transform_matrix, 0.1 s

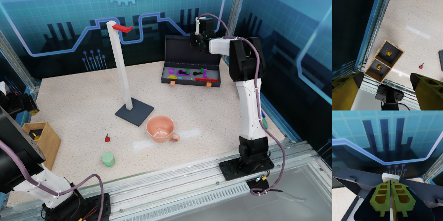R 665 -332 200, 94 -12 -32, -13 -99 -2, 0. L 261 435 228, 23 10 -97, 37 -93 0, 93. Camera -225 73 694, 64 -17 -75, -26 -96 0
right matrix: 0.311 -0.127 0.942 0.665 -0.054 -0.992 -0.116 -0.332 0.949 -0.015 -0.315 0.200; gripper: 0.000
left matrix: 0.898 0.373 0.234 0.261 0.360 -0.928 0.099 0.435 0.254 -0.004 -0.967 0.228; gripper: 0.093

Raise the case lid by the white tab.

right matrix: 0.307 -0.119 0.944 0.670 -0.036 -0.993 -0.114 -0.333 0.951 0.001 -0.310 0.200
